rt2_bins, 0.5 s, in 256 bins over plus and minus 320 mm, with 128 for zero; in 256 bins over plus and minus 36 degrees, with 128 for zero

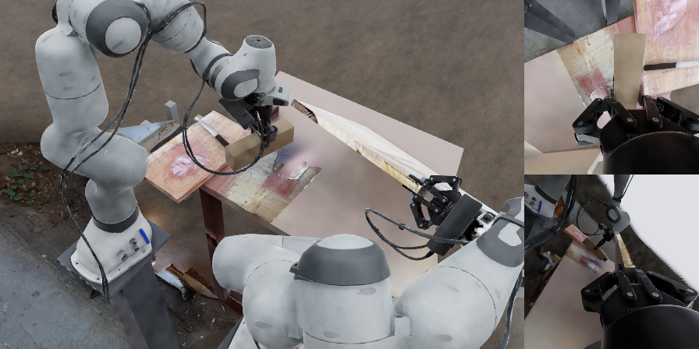R 346 -367 327, 37 92 -14, 66 -15 74, 19. L 439 104 114, 0 0 -100, 35 94 0, 51. Camera -403 -485 1149, 54 37 -76, 57 -82 0

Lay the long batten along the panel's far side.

0 108 133 101 120 93 128 255 158 121 128 128 127 152 222
